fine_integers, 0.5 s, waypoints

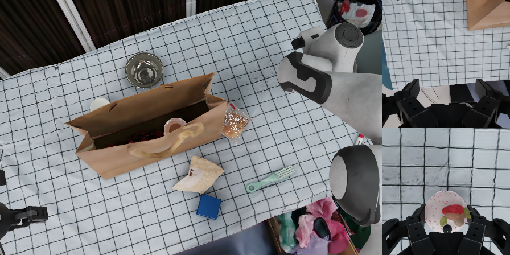R 622 -456 54, 16 1 -99, 7 -100 0, 60. L 356 342 362, 0 -1 -100, -2 -100 1, 85. Camera 252 10 1096, 27 -7 -96, -27 -96 0
62222,-45598,5372,-31254,-1123,-2483,6042,35635,34224,36184,31324,-346,1,8487

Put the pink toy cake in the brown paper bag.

60808,-45277,6789,-31231,-1234,-2201,5000,35631,34248,36183,31327,-346,1,8468
